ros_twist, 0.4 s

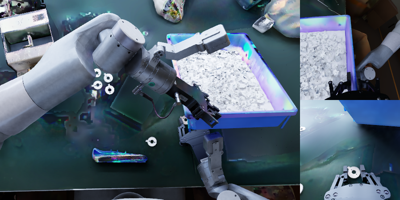R 278 -170 13, 90 27 -35, 29 -96 0, 27. L 262 -180 260, -38 -78 -49, -79 -1 62, 10. Camera 152 2 899, 21 -7 -97, -3 -100 6

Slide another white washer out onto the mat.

right_twist: {linear: {x: -0.013, y: 0.040, z: 0.036}, angular: {x: 0.00, y: 0.01, z: 0.02}}
right_gripper: {position: 0.019}
left_twist: {linear: {x: 0.000, y: 0.000, z: 0.000}, angular: {x: 0.00, y: 0.00, z: 0.00}}
left_gripper: {position: 0.000}
